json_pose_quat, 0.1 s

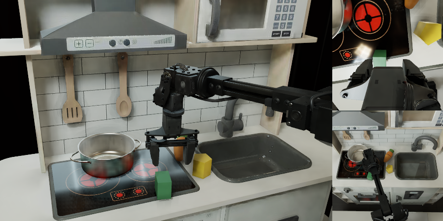R 304 87 134, -1 1 -100, -27 -96 -1, 50. Camera -187 336 455, 83 -40 -38, -42 -91 3
{"arm": {"position": [0.304, 0.087, 0.134], "rotation": [0.004, -0.991, 0.135, 0.005], "gripper": 0.050}}

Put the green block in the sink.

{"arm": {"position": [0.301, 0.093, 0.134], "rotation": [0.007, -0.991, 0.136, -0.004], "gripper": 0.051}}
